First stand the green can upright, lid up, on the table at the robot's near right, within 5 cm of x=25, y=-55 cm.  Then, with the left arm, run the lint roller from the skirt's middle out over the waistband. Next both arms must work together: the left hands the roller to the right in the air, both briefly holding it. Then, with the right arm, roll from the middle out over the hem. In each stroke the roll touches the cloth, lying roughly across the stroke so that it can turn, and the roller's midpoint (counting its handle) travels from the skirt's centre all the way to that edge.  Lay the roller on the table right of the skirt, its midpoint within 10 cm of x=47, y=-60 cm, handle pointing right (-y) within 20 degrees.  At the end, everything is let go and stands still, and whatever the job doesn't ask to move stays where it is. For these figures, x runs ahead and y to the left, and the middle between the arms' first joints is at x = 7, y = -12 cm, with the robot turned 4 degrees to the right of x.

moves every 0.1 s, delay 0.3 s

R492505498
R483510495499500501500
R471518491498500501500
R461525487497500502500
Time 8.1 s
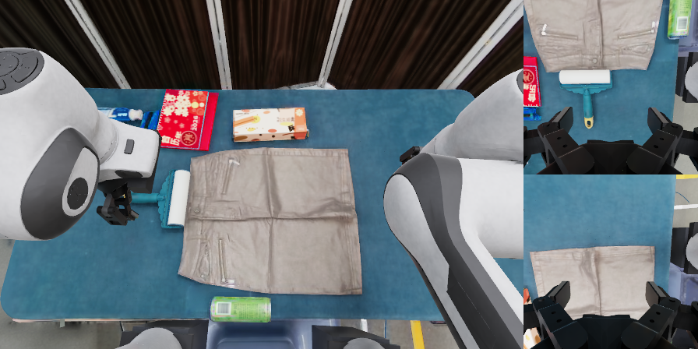C568 R565641291500600498495498400085e560553174 L442640295500600499496499400085e436554178

R458528485497501502500
R457530485497501502500
R458530484497501502500
R459530484498501502500
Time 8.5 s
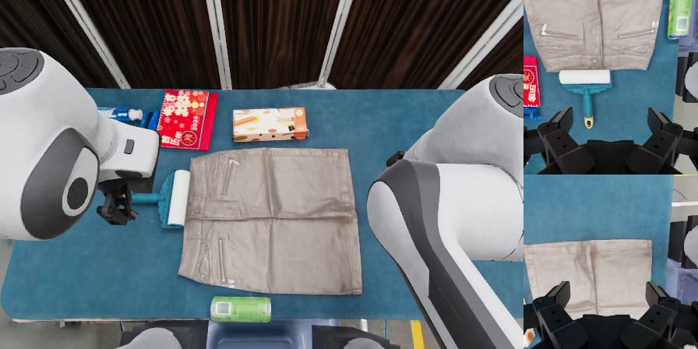C568 R557645289499600495496495400085e560553175 L442640295500600499496499400085e436554178

R459530483498501502500
R459530482498502502500
R459530481498502502500
R460530480497502502500
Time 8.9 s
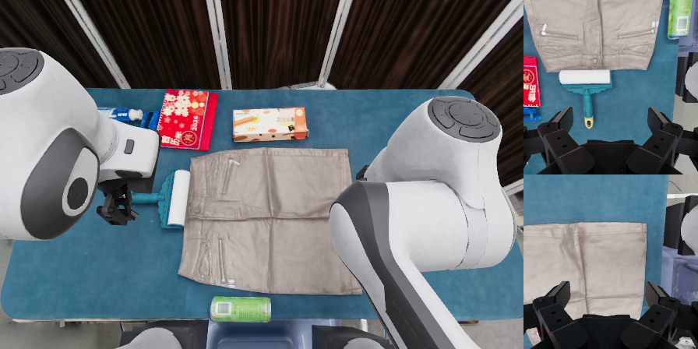C568 R545652284497600492496492400085e561552176 L442640295500600499496499400085e436554178

R460531479497501502500
R461530479497501501500
R462530477498501501500
R462530475498502501500
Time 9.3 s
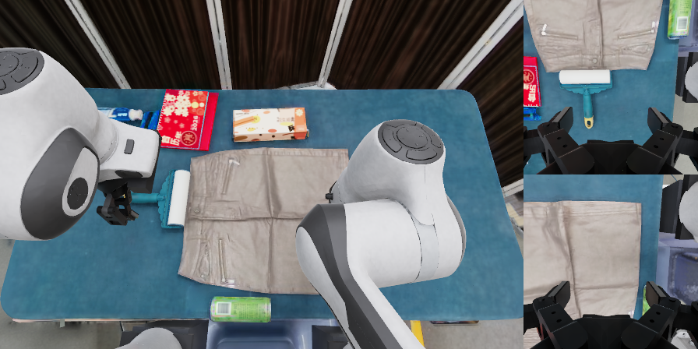C568 R531660278495599488497488401085e562551179 L442640295500600499496499400085e436554178

R464530474498502502500
R465530472497502502500
R467530470497502502500
R468529470497501502500
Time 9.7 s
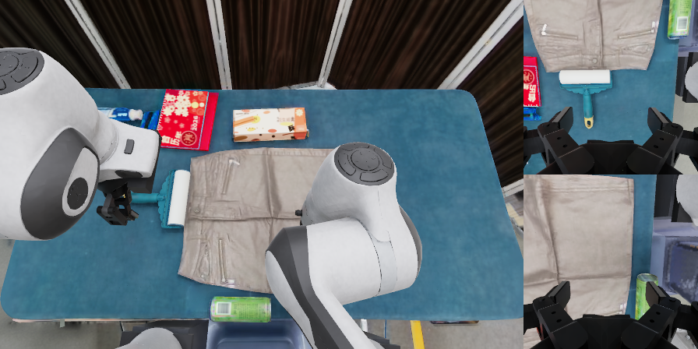C568 R521667272494599485497485401085e563550182 L442640295500600499496499400085e436554178

R469530469497501501500
R470530468497501501500
R471530468497502501500
R473533468497502501500
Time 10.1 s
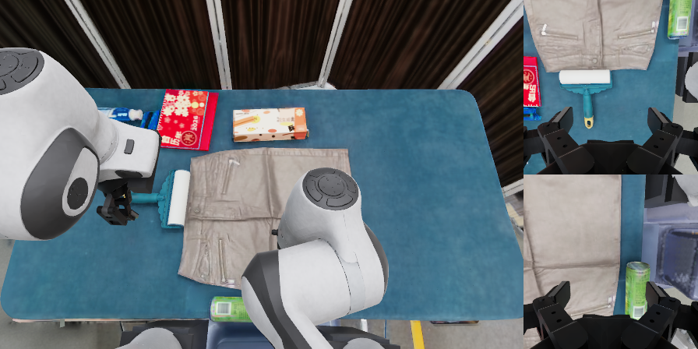C568 R512674264492598481498481402085e563549186 L442640295500600499496499400085e436554178

R476533470498502501500
R480531474498502501500
R484528478
R488524482
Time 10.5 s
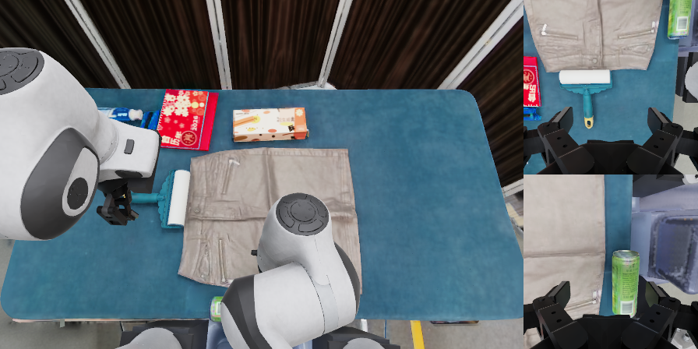C568 R502683254490597478498478403085e561547192 L442640295500600499496499400085e436554178

R491521486
R493519488499501500500
R495516490
R496514491e488500510
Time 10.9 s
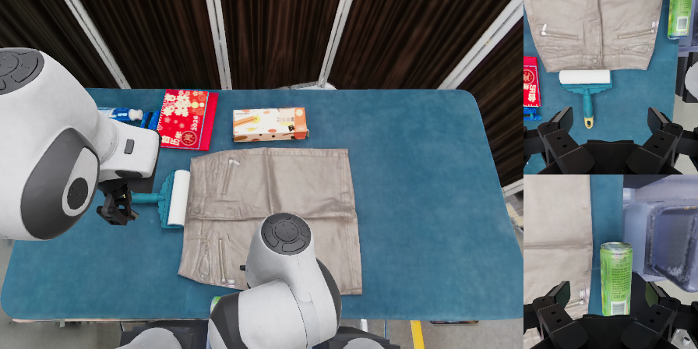C568 R498689250489597477498476403085e558546198 L442640295500600499496499400085e436554178

R496513492e489500508
R496512493
R497511496
R499509498
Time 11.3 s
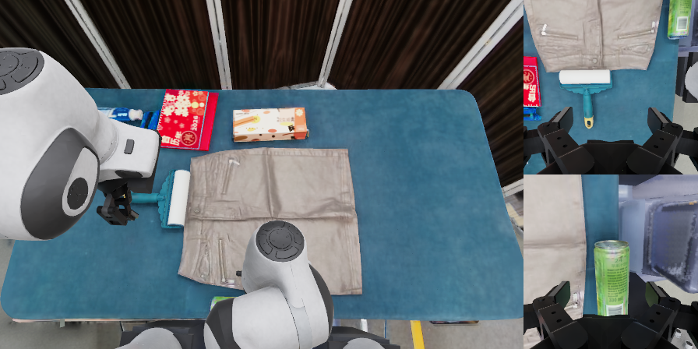C568 R496692247489596476497475403085e555546202 L442640295500600499496499400085e436554178

R500507500
R500505501
R500504501
R500503501
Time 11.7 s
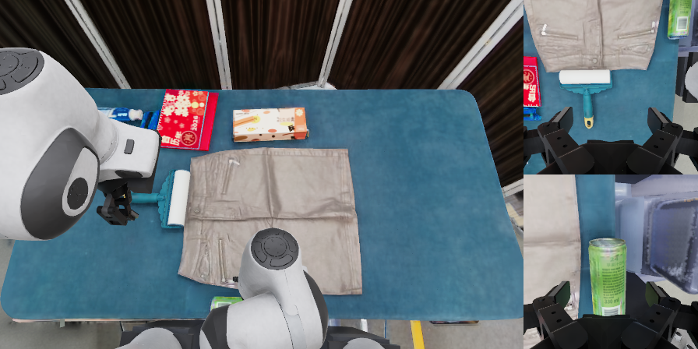C568 R496694246490596476497475403085e554546203 L442640295500600499496499400085e436554178

R500503501
R501502501
R501502501
hold
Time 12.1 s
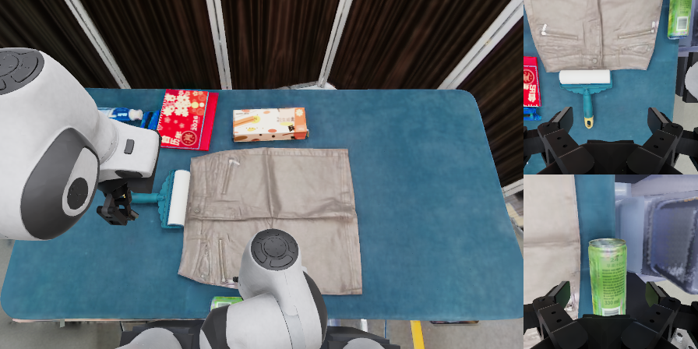C568 R495694246489597476497476403085e553546204 L442640295500600499496499400085e436554178

hold
hold
hold
hold
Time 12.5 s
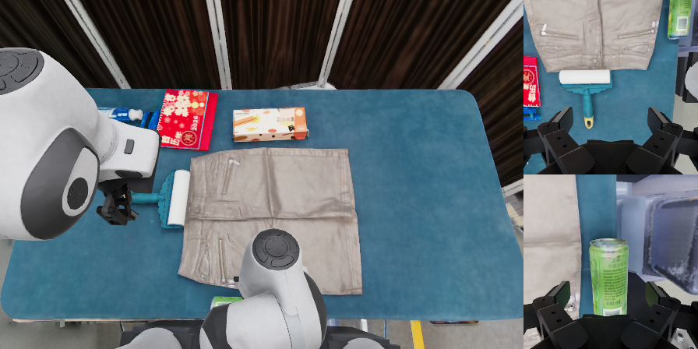C568 R496695246489596476497476403085e552546204 L442640295500600499496499400085e436554178

R499511497
R498520494
R498527492500499500500
R499524491
R499522491
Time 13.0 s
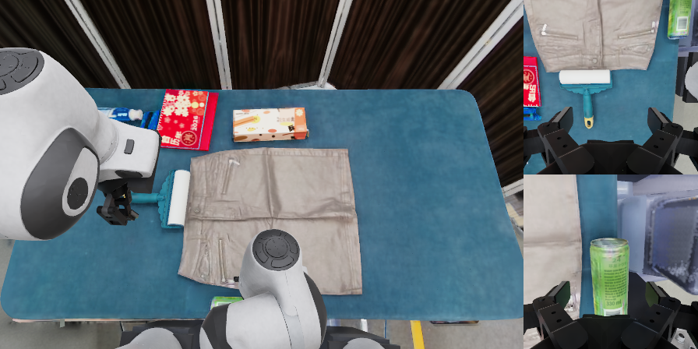C568 R495697246488597477497477403085e551546208 L442640295500600499496499400085e436554178

R497519492499498499500
R495516493
R493514494
R492512494
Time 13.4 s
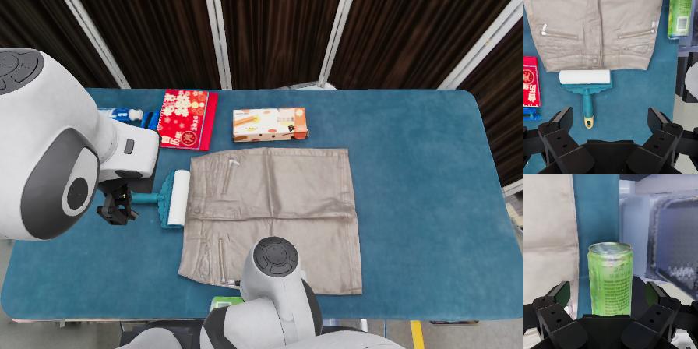C568 R496703244489597477497477403085e547547214 L442640295500600499496499400085e436554178

R493511494
R493511494
R494511494
R494509495
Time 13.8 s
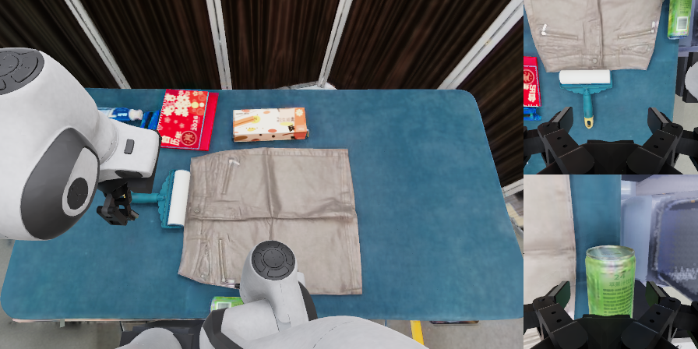C568 R496707243490597477498476403085e543548220 L442640295500600499496499400085e436554178

R494506496
R494503497
R495501498
R495500498
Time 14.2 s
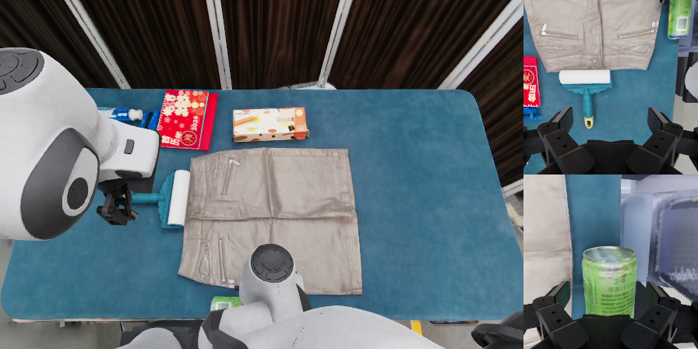C568 R495709243490597476498476403085e542549223 L442640295500600499496499400085e436554178

R496500498
R496500498
R498500499
hold
